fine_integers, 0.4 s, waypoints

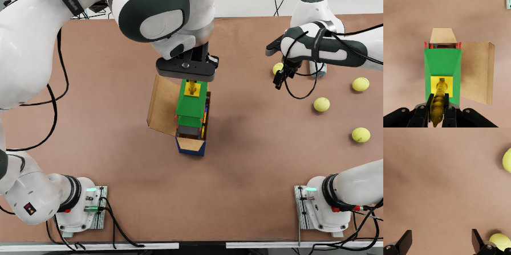R 434 -363 194, -24 -8 -97, 65 -75 -10, 88. L 271 26 498, 0 0 -100, 16 99 0, 19. Camera -81 21 1039, 35 1 -94, 0 -100 -1
43385,-36302,19370,-29008,-11047,3909,8836,27148,2583,49786,2481,31307,60,1877

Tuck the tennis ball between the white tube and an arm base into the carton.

42708,-52554,12519,-25871,-18284,5348,8888,27161,2594,49778,2461,31296,65,0
